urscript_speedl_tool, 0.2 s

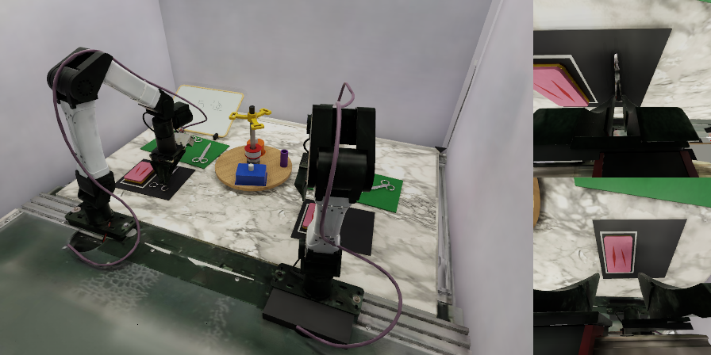R 144 581 698, 10 95 30, 95 0 -31, 81. L -325 650 878, -2 100 0, 94 2 -34, 17. Camera 673, 0 59 80, 100 0 0

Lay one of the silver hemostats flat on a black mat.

speedl(in_tool([0.000, 0.000, 0.000, 0.00, 0.00, 0.00]), a=5) # right
rq_move(19) # right
speedl(in_tool([0.002, 0.000, -0.001, -0.01, 0.02, 0.02]), a=5) # left
rq_move(255) # left
